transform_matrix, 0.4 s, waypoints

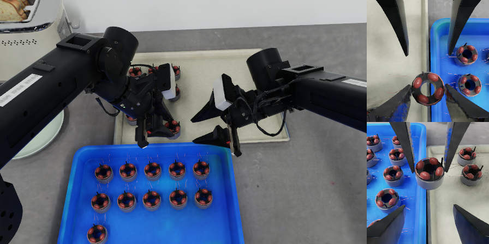R 437 -41 69, 2 84 -55, 100 -4 -2, 50. L 440 19 85, -3 -59 -80, -100 2 2, 35. Camera 74 14 604, 58 -4 -81, -7 -100 0
right matrix: 0.034 0.999 0.021 0.437 0.545 -0.036 0.838 -0.041 0.838 -0.017 -0.546 0.069; gripper: 0.050
left matrix: -0.005 -1.000 -0.028 0.440 -0.804 0.021 -0.594 0.019 0.595 0.019 -0.804 0.085; gripper: 0.035

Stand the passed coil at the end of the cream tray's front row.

right matrix: 0.033 0.999 0.020 0.437 0.546 -0.035 0.837 -0.040 0.837 -0.017 -0.546 0.069
left matrix: -0.008 -1.000 -0.029 0.439 -0.797 0.024 -0.604 0.017 0.604 0.019 -0.797 0.086; gripper: 0.020
